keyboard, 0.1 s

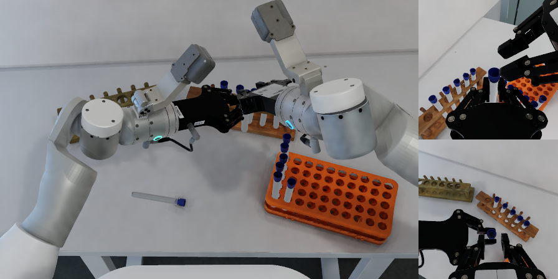R 53 607 502, -33 64 69, 90 -1 44, 25. L 42 653 515, 86 30 42, 44 0 -90, 12. Camera 878, -2 83 56, 100 3 0

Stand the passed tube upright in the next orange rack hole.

R> a2 f5 w4 L> x12
